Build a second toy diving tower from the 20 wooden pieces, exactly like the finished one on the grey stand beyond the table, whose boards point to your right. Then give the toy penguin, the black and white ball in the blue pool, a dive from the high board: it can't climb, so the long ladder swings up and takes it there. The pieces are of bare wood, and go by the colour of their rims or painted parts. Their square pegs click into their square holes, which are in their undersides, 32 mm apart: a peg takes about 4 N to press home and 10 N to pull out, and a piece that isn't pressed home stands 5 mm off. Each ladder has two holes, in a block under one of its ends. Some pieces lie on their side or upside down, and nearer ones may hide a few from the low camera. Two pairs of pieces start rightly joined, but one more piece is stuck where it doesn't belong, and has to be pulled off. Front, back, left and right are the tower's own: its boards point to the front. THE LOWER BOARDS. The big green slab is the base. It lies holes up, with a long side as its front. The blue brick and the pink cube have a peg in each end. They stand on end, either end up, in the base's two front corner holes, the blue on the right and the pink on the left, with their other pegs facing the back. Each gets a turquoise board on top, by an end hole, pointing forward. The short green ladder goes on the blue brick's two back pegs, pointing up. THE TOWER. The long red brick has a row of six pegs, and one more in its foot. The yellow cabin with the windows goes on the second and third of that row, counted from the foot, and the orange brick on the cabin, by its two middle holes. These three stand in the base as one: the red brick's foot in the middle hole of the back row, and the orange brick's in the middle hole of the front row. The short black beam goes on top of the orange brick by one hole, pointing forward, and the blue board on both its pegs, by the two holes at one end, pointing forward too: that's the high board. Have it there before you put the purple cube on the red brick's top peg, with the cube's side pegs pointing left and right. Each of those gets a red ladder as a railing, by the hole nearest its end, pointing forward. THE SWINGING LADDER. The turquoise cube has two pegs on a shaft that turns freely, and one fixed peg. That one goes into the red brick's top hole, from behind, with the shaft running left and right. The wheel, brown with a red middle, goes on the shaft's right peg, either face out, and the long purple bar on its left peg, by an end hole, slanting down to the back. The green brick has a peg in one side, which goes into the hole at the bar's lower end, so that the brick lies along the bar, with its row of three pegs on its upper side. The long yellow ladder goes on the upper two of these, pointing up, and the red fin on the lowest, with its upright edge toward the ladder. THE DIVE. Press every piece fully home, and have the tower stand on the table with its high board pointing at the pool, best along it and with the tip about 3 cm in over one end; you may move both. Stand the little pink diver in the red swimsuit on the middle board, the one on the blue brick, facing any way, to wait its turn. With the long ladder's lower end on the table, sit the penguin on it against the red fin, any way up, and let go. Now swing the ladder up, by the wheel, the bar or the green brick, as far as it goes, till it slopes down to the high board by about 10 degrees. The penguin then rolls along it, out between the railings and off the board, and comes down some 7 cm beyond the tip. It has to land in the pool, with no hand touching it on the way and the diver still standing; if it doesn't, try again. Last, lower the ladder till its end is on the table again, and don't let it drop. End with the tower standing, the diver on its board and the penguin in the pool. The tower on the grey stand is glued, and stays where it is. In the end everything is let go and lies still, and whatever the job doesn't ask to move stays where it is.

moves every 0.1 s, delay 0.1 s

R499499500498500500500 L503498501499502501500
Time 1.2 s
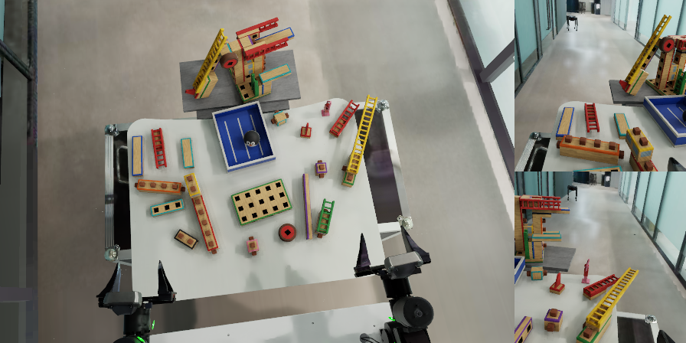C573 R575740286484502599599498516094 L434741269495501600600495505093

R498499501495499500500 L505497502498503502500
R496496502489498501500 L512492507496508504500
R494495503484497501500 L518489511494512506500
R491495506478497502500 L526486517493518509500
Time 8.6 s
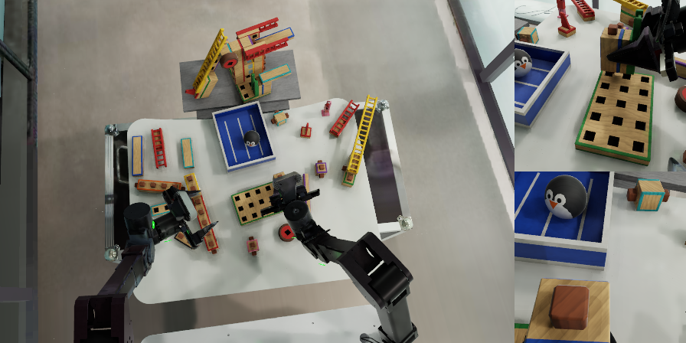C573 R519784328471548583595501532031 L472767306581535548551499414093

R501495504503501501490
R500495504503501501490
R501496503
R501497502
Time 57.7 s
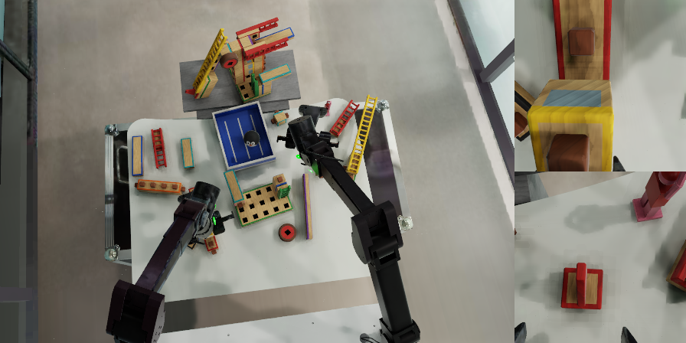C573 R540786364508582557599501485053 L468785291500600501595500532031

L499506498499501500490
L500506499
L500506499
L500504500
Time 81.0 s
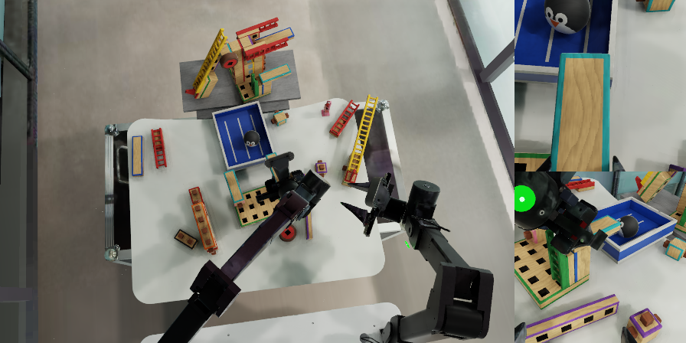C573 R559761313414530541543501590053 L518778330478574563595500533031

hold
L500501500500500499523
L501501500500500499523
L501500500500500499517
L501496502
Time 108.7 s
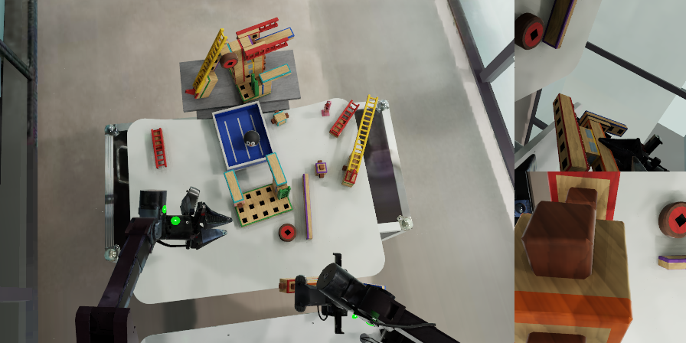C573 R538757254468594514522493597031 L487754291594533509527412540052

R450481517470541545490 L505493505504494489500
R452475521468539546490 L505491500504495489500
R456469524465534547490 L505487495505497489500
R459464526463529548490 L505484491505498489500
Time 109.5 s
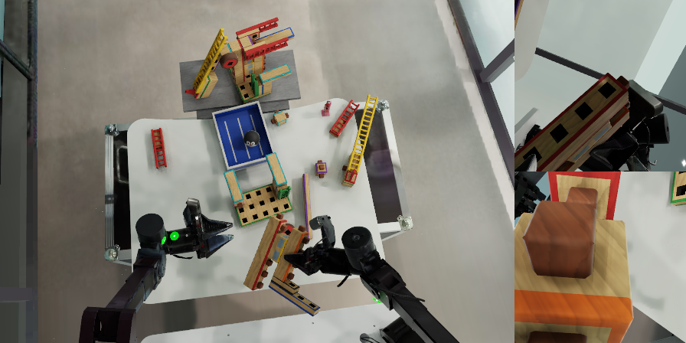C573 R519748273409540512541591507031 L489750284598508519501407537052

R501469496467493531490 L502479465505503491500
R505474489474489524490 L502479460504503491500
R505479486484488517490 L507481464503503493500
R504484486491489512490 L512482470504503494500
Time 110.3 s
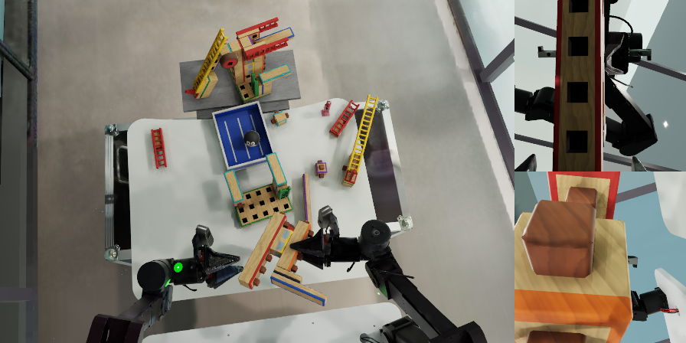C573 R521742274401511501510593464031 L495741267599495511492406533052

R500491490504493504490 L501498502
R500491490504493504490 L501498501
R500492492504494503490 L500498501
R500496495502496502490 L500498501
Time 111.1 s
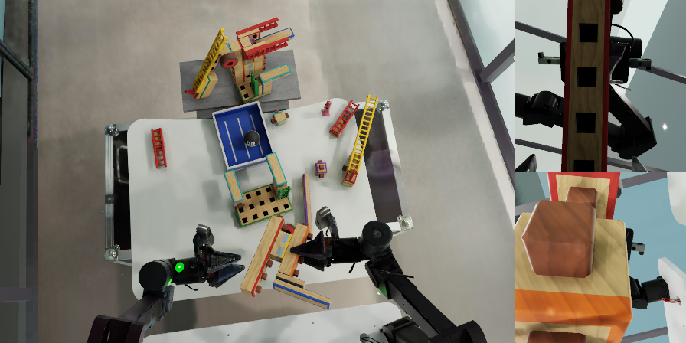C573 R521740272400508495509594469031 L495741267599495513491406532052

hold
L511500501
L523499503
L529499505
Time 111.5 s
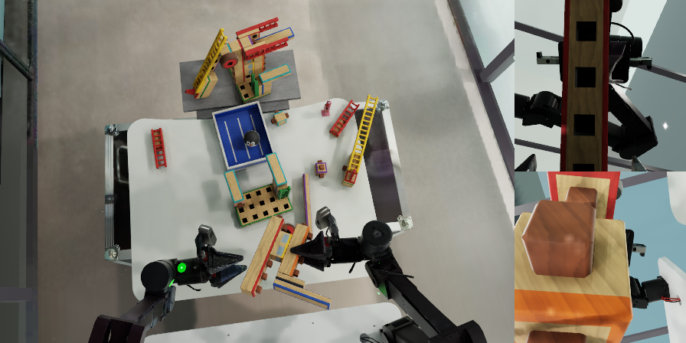C573 R521740272400508494509594468031 L499740267599494512491405531052

L529500507
L522501506
L516502505
L508502503
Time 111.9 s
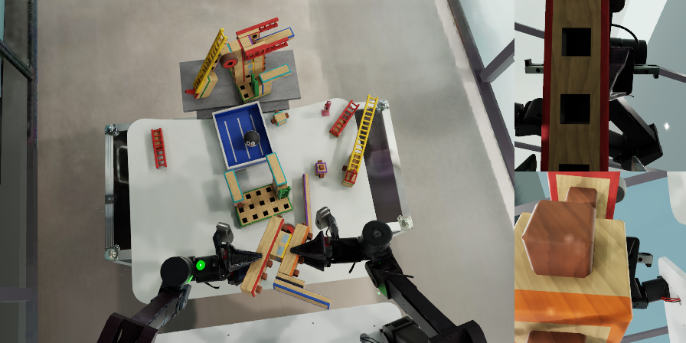C573 R521740272400508494509594468031 L508740268599494512491405531052

L503502502
L500501502499499500462
L499500501499499500462
L499500501499499500475
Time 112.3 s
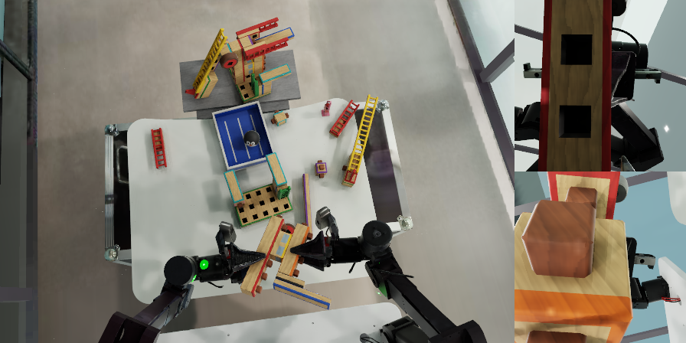C573 R521740272400508494509594468031 L508740269599495513491405531031

L500500500499500500485
L499500501500500500485
L499500501500500500485
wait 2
R500500500500501500523
R500500500500501500523
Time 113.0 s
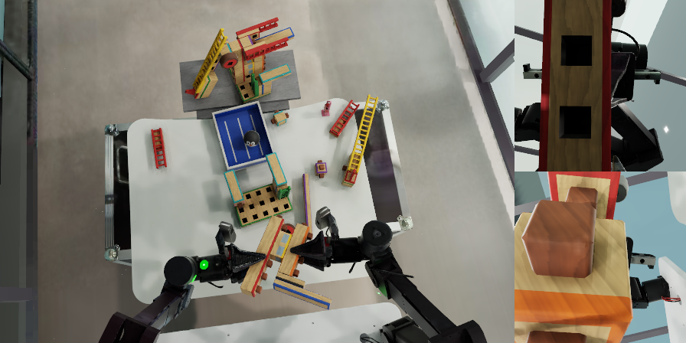C573 R521739272400508494509595469036 L508740269599495513491405531031

R500501501500501499517
R500503501
R500503500
R500502501
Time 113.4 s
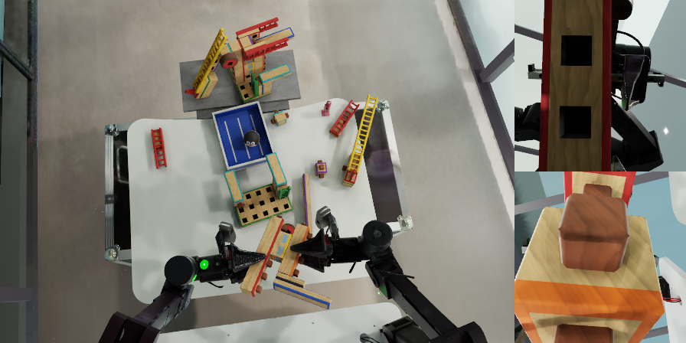C573 R521739272400508494509595469053 L508740269599495513491406532031

R500502501
R505502501
R509501501500499500500
R517500500
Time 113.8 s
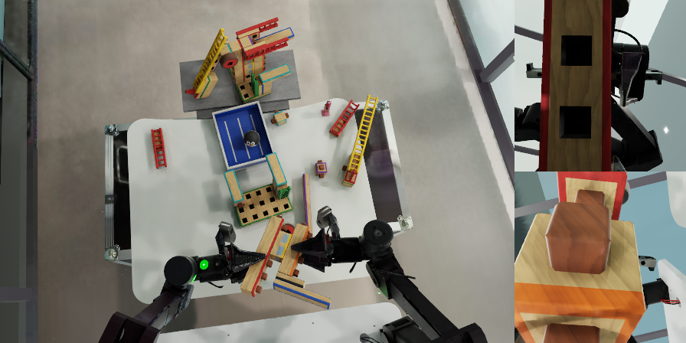C573 R523739273400508496509595469053 L508740269599495513491405531031

R522499499
R527499504504501500500
R530501509508503500500
R536506521519508499500
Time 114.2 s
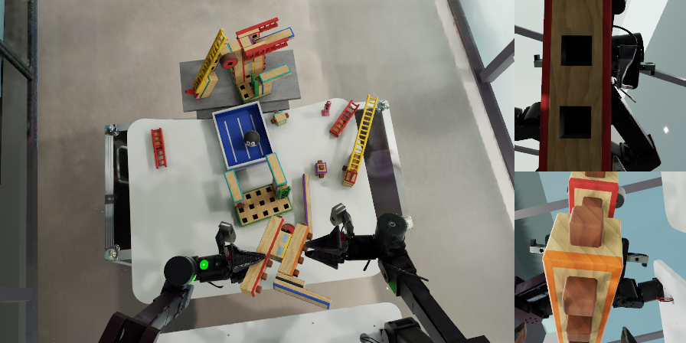C573 R533739276400509500509596473053 L508740269599495513491405531031

R540510530529512497500
R541509534535512494500 L501494500
R540504535538511492500 L501489500
R536499536539507489500 L500476504503498501490
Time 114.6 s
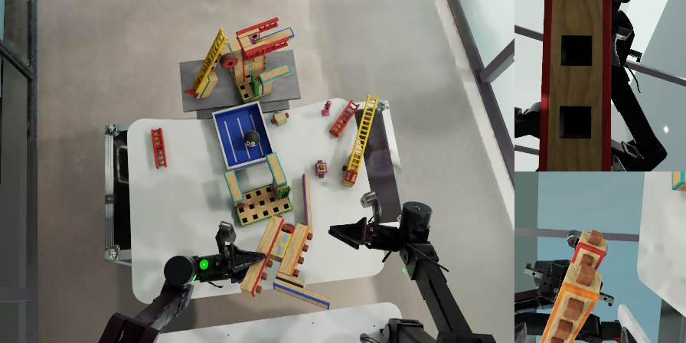C573 R549742289403513521515598509053 L508738269599494513491405531031

R532495540540504487500 L500467509505496502490
R520492545543496485500 L499475535523486508490
R509491548544490483500 L498489560538476514490
R495502541544485482500 L493502573546471521490
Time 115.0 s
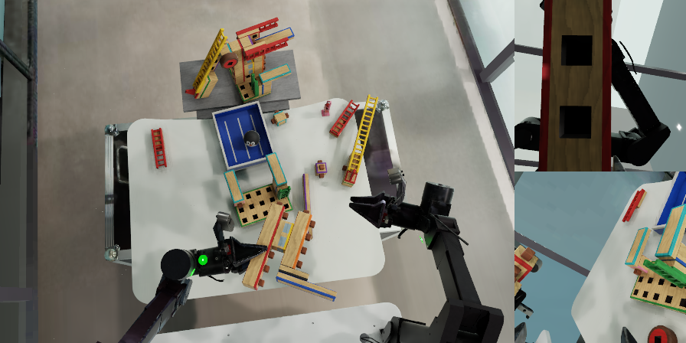C573 R559739308406519528532575557053 L509728279597496524495400504031

R485514533543481482500 L489505573548472526490
R481531518540479484500 L485505568547475533490
R481541507538477486500 L482505565546476537490
R485543495531479489500 L478506561543479542490
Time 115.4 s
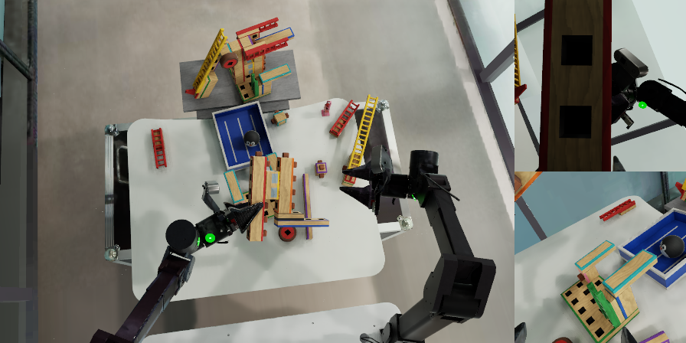C573 R553749317405529515523529593053 L504730306582506556537419454031

R488540489527482492500 L476508558540481546490
R493527489518487496500 L473507553535483550490
R496518491511491498500 L470506550533484553490
R498507494505496500500 L467506545528488556490
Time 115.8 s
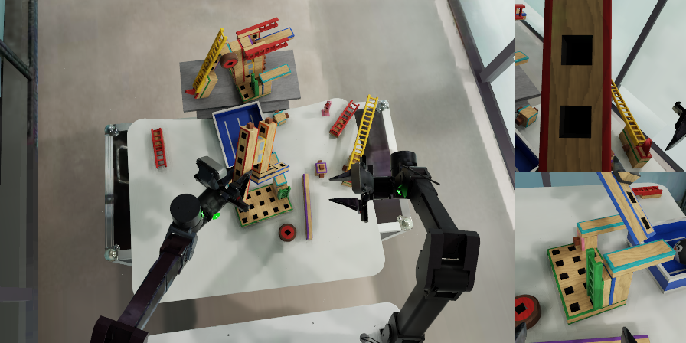C573 R549761314406534505506502600053 L494734327560520577580480443031

R499501496 L466506542525490558490
R499499497 L465505535520493560490
R499498498 L465504532517494561490
R499498498 L465502526511496562490
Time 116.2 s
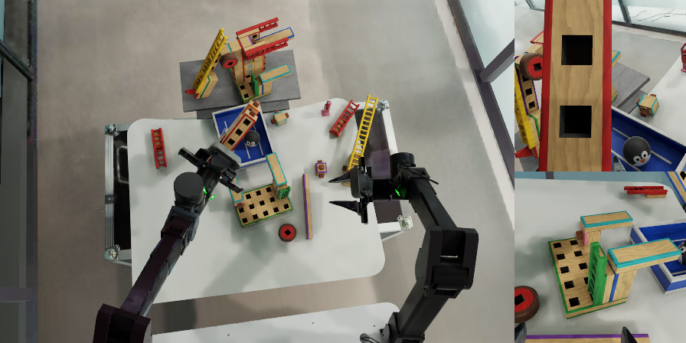C573 R549762314406534505505499600053 L482737341534533588572552453031

R499498498 L465501523508497563490
R499498498 L467500516503500563490
R499498498 L469499512499502563490
R499498499 L472497507494504563490
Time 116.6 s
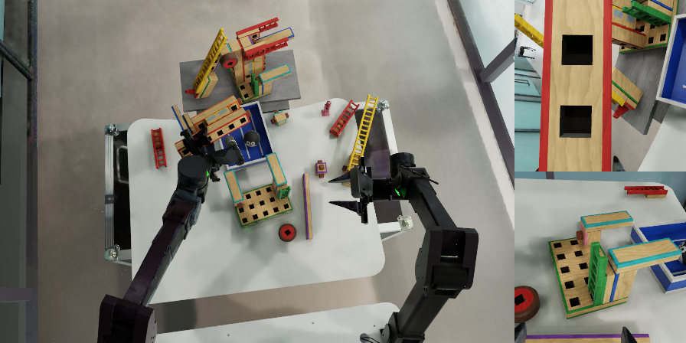C573 R549762313406534504505500600053 L470739348505543590514589456031

R499498500 L474495503491504563490
R499498500 L479493496487506562490
L483492491483507561490
L493487482480509560490
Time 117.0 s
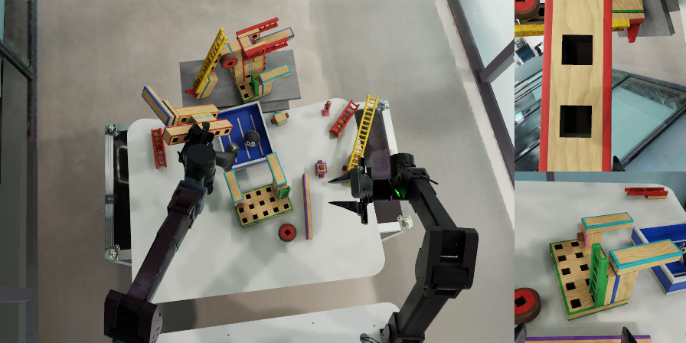C573 R549762313406534505505500600053 L463738349478549584446566448031

L501483474478510559490
L518479459479511551490
L530477449481511544490
L538479443488510530490
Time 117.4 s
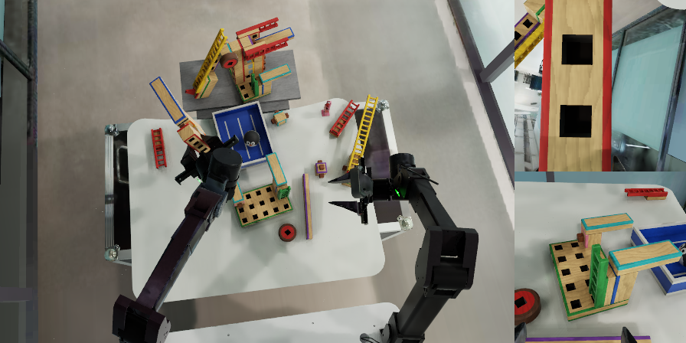C573 R549762313406533505505500600053 L470733336461550577413507451031

L540481444495507519490
L540494448500505508490
L541507451501504503490
L541525463502503499490
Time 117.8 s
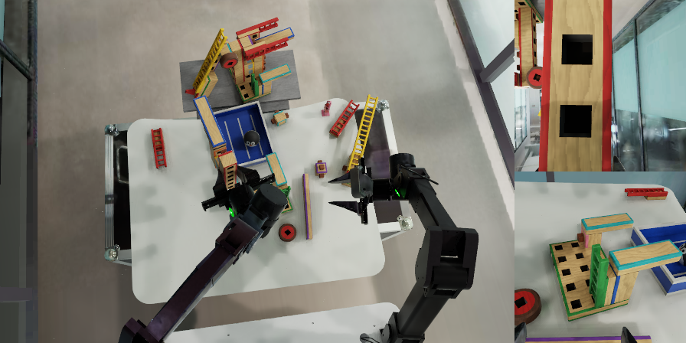C573 R549762313406533505505501600053 L490732317466549581407494464031

L539536473502502498490
L533547486503500498490
L528555493502499498490
L518550497502498499490
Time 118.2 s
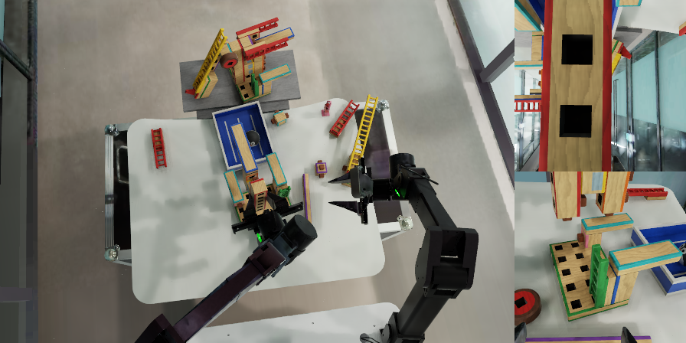C573 R549762313406533505505501600053 L506751310474551582405499470031

L510542498502498499490
L502527500503498500490
L497517500503498501490
L496504500502498502490
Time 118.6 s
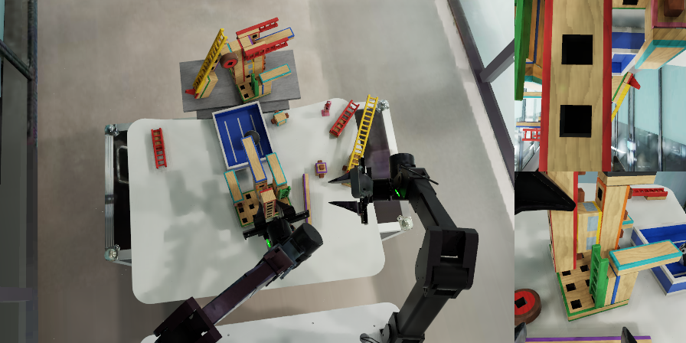C573 R549762313406533505505501600053 L509765309475551582405502470031

L495498499502498503490
L495496499502498503490
L495496499502498503490
L494496499502498503490
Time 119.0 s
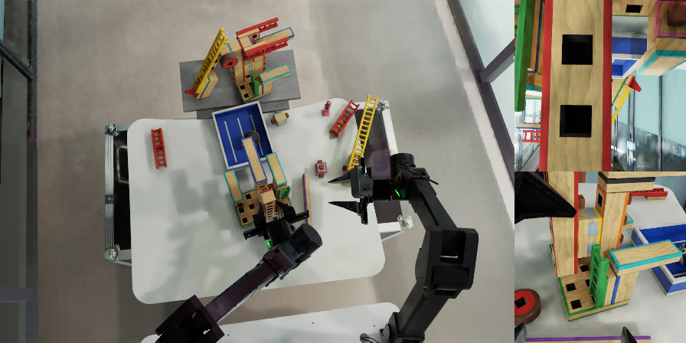C573 R549762313406533505505501600053 L509765310475551582405503470031

L494496499501498504490
L494497499501498503490
L496497499501499503490
L498497500
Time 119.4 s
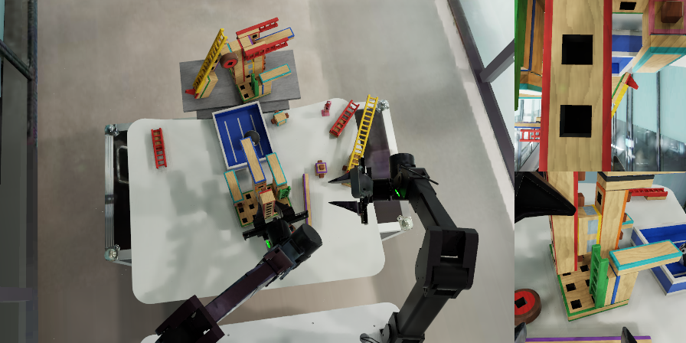C573 R549762313406533505505501600053 L508765309473550582405501469031

L499498500
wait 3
L500502499
L500504498
L500506498
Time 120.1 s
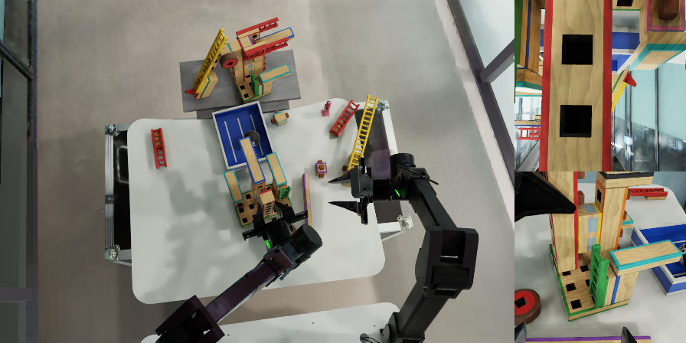C573 R549762313406533505505501600053 L508765309472549582405500468031

L501508499499500500490
L501508500
L501509500
L501506500
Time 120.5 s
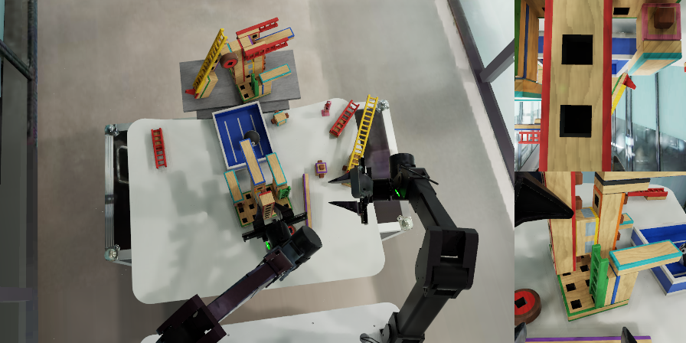C573 R549762313406533505505501600053 L508766309472549582405499468031

L501506500
L501506500
L501506500
L501506500
L501506500
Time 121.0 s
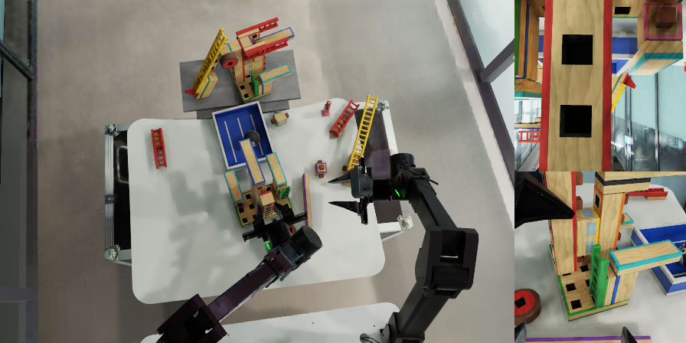C573 R549762313406533505505501600053 L508766309472549583405500468031

L501506500
L501506499
L501505499
L501505499
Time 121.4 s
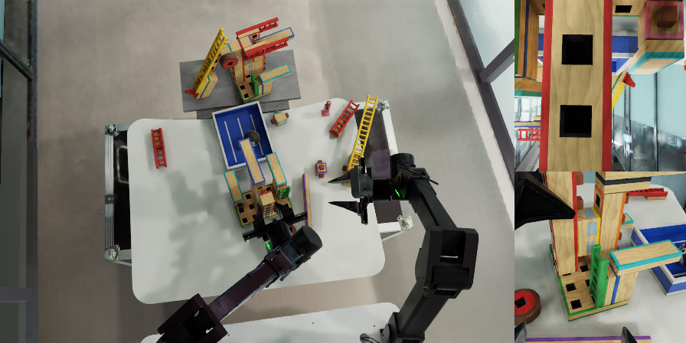C573 R549762313406533505505501600053 L508766309472548583405500468031

L500496500500501499490
L499487501501500498490
L501492500500501499490
L503497499499501500490
L503496499
L502495500
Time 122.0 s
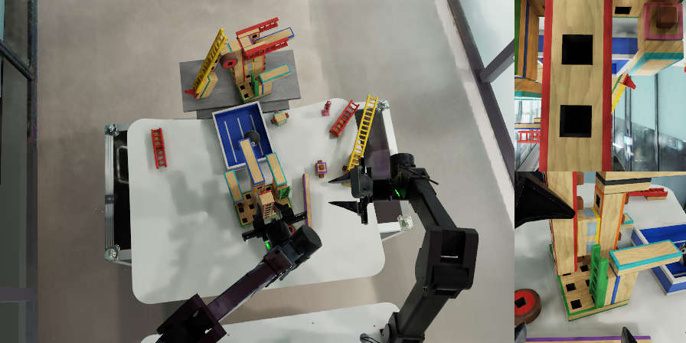C573 R549762313406533505505501600053 L508766309472550582405500468031

L501497500
L501499500
L501501500
L501504500500500500490
L501504500
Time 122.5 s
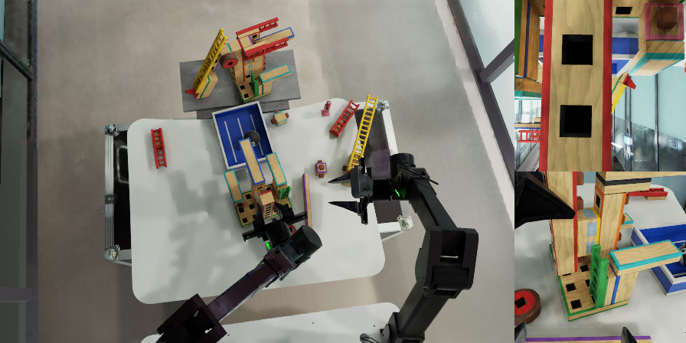C573 R549762313406533505505501600053 L508767309472549583405501468031

L501504499
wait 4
L501510497497502501490
L502521494493504501490
L503528491490505501490
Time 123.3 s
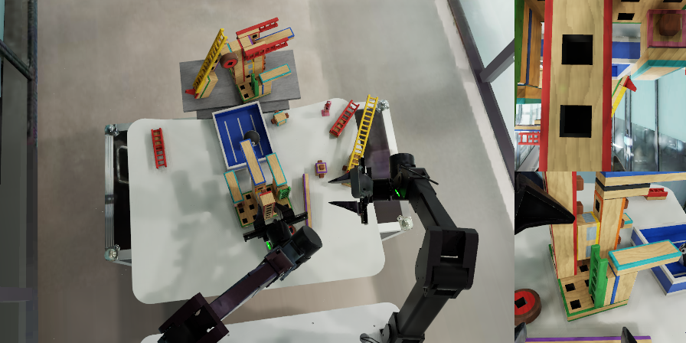C573 R549762313406533505505501600053 L508768309472549583405500468031

L503534489487506502490
L503533489487506501490
L503530489487506501490
L501512495494503500490
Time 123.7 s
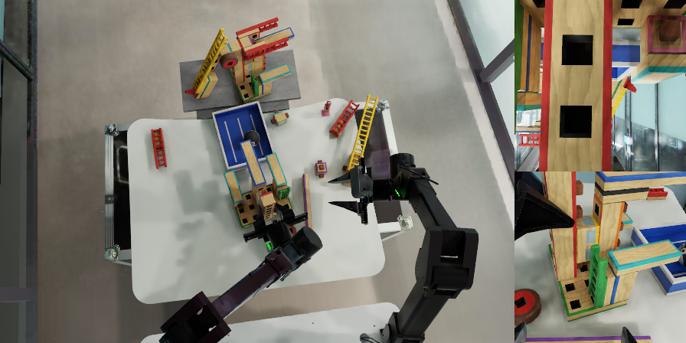C573 R549762313406533505505501600053 L508769309472549583405500468031

L500496501501500499490
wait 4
L501501500499501500523
L501501499499501500523
L500500500500501500517
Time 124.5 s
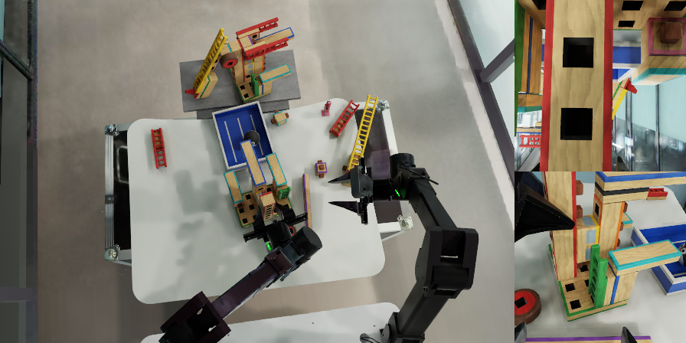C573 R549762313406533505505501600053 L508770309473550582405500469050

hold
L500497501
L500497500
L500497500
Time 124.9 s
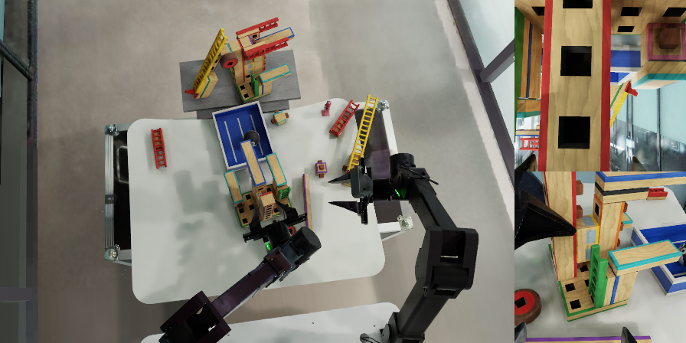C573 R549762313406533505505501600053 L508770309473550582405500469052

R499504498498500496500 L501494496
R497509497496501493500 L503491492501498500500
R497522496492504483500 L505485484501498499500
R497533497489508475500 L506480479501497498500
R503540506488519467500 L500465492503493491500
